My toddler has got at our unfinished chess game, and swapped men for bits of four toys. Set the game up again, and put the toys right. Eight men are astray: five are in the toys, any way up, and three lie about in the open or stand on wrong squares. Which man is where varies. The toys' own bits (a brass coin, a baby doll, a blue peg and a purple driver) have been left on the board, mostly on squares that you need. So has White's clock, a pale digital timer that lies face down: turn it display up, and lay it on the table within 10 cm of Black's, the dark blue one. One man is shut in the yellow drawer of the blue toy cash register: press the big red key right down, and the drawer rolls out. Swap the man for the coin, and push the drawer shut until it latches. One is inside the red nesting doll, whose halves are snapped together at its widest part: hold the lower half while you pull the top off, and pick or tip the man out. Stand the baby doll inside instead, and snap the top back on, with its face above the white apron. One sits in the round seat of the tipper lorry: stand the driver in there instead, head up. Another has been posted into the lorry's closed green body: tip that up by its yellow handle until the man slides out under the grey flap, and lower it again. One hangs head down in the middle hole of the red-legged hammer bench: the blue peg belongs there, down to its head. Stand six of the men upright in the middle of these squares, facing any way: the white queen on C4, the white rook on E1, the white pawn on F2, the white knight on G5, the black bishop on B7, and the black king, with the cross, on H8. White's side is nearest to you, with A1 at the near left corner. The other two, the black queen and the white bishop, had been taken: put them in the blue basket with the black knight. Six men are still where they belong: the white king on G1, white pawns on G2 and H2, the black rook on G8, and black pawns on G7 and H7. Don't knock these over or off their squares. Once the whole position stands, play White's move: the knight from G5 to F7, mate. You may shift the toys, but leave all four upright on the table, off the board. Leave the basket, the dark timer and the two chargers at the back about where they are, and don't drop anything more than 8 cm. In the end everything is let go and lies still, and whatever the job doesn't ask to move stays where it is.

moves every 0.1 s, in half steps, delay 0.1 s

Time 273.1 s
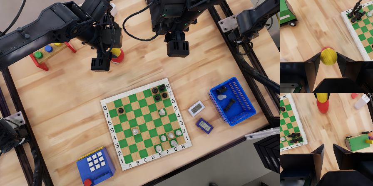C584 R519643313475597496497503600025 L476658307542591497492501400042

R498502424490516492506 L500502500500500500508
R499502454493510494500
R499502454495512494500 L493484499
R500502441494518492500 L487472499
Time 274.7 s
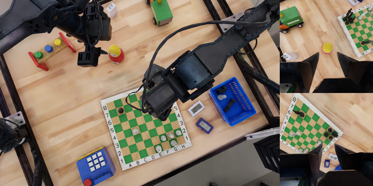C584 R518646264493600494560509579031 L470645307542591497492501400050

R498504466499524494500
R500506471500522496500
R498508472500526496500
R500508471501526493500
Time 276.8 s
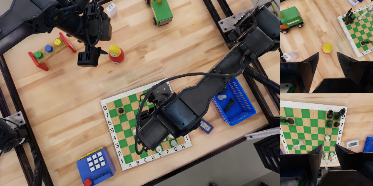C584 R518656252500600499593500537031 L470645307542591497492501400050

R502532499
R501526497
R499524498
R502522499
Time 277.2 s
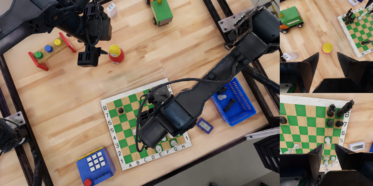C584 R518662251500600499593501537031 L470645307542591497492501400050

R502518499
R500514500
R500512500
R500512500
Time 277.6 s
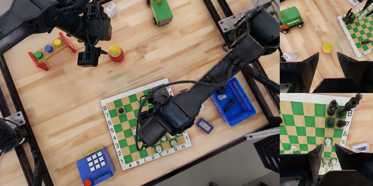C584 R518665251500600499593501537031 L470645307542591497492500400050

R500512500
R500512500
R500510500
R502506499
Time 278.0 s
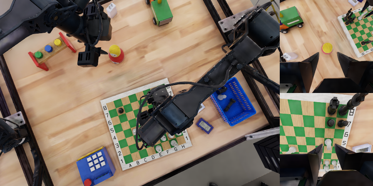C584 R518667251500600499593501537031 L470645307542591497492500400050

hold
hold
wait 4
R500498500500502500469
R500500500500502500469
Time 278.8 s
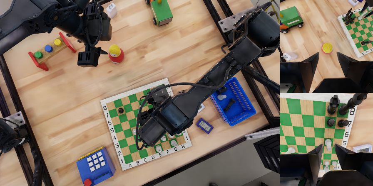C584 R518667251500600499593500537019 L470645307542591497492500400050

R501502502500500500481
R500500500500500500491
R498498501500500500491
R500500500500500500491
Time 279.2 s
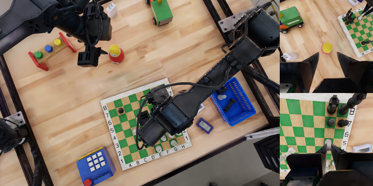C584 R518667251500600499593500536009 L470645307542591497492500400050

R500486500
R501476502
R499462498
R500456500
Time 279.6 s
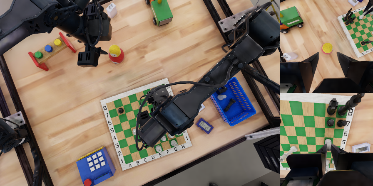C584 R519663251500600499593500536009 L470645307542591497492500400050

R500472500
R500490500
hold
hold
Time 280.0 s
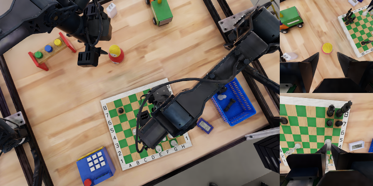C584 R518659251500600499593500536009 L470645307542591497492500400050

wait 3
R497476503
R494450507498496501491
R482426523
R469416538497498503491
R454418549495500509491
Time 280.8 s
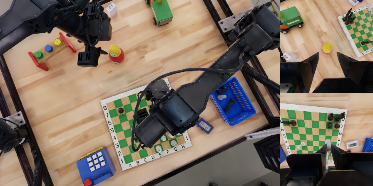C584 R515647255499600498593502538009 L470645307542591497492500400050

R448424554493502514491
R463486539498500505491
R480544520505500496491
R494556505506498493491
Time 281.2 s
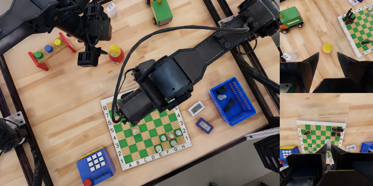C584 R507643263496600496593505537009 L470645307542591497492500400050

R496556502
R497560499501500497491
R499564498
R497542499
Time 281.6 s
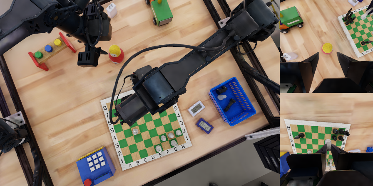C584 R507655263499600498593502538009 L470645307542591497492500400050

R500534500502500499491
R499530498
R500532500
R499526498
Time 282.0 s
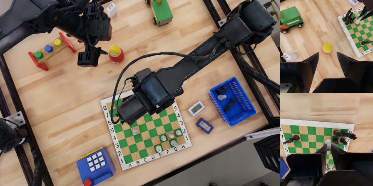C584 R507661263499600499593501538009 L470645307542591497492500400050

R499520498
R500518500
R500514500
R500512500
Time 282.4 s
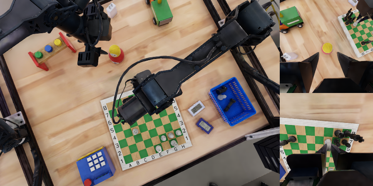C584 R507665263499600499592501538009 L470645307542591497492500400050

R500508500
R500510500501500497491
R499510498
R500508500
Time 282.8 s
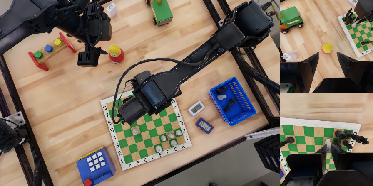C584 R507667263500600499593500538009 L470645307542591497492500400050

hold
hold
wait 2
R500500500500500500514 L476500480505498506500
R500500500500500500511 L453500460507496510500
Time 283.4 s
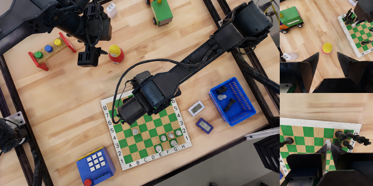C584 R507667263500600499593500538011 L469645306541591497492501400050

R500500500500500500509 L444500453508494512500
R500484500 L446500454508494512500
R501466502 L446500454508494512500
R499456498 L445498450509496511500
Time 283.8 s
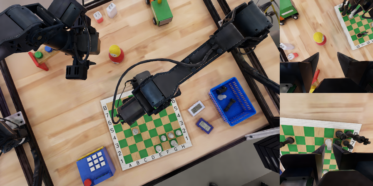C584 R507665263500600499593500538020 L457645296533594504495506400050

R500470500 L462500469506496508500
R507474506499492503500 L462500469506498508500
R514470511498482505500 L454498462509496509500
R519462513496478506500 L444500453509496511500
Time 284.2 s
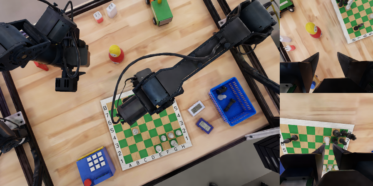C584 R509658264499600498590501543020 L449644288527596510496511401050

R512474508497486503500 L464500468506498508500
R517484514499486503500 L464498468507500506500
R527484521498480505500 L453498460509500509500
R533484525499476507500 L444500455509498511500
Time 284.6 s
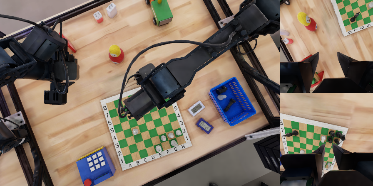C584 R513654267497600497584504554020 L440644281522596515496517401050

R542482529498470510500 L469500475505498506500
R549482535498466510500 L490500492
R552482538499464512500
R551484536499464512500
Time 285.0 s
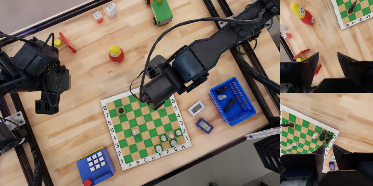C584 R522650274492599493570510571020 L436644278518597518496519402050

R550484537499464512500
R549484535499464512500
R548484533499464513500
R545486532500466511500
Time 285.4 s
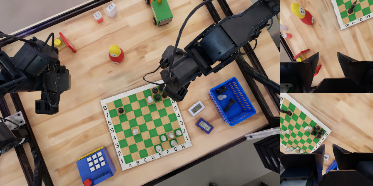C584 R532647281487599489549516586020 L436643278518597518496519402050

R527492521501478506500
R521494517501482506500
R523492518500482509500
R525492517501480508500
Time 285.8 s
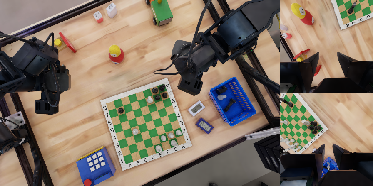C584 R537645285484598487534518592020 L436643278518597518496519402050

R517494512501484506500
R513494509500488504500
R513496509500488504500
R510494507500490504500
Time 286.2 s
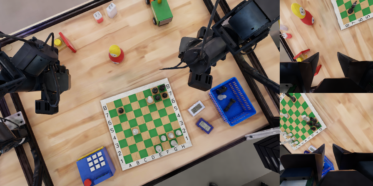C584 R540644288482597486524519595020 L436643278518597518496519402050

R510496507502492504500
R507496506502492504500
R508498507502492504500
R508498507500492504500
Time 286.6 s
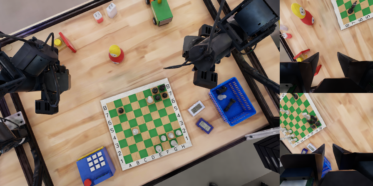C584 R542644289481597485518519597020 L436643278518597518496519402050

R507496506499494503500
R501496502
hold
hold
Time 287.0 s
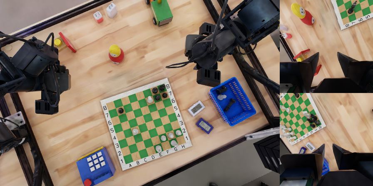C584 R543643289480597484515519597020 L436643278518597518496519402050

hold
hold
hold
hold
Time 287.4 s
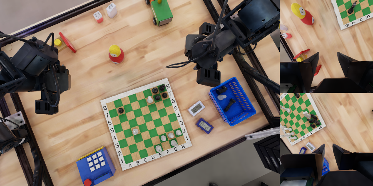C584 R543643289480597484515519597020 L436643278518597518496519402050

hold
hold
hold
hold
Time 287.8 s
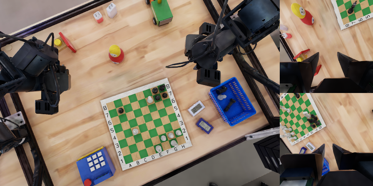C584 R543643289480597484515519597020 L436643278518597518496519402050

hold
hold
hold
hold
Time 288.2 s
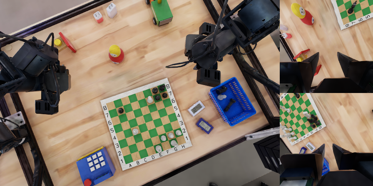C584 R543643289480597484515519597020 L436643278518597518496519402050

done
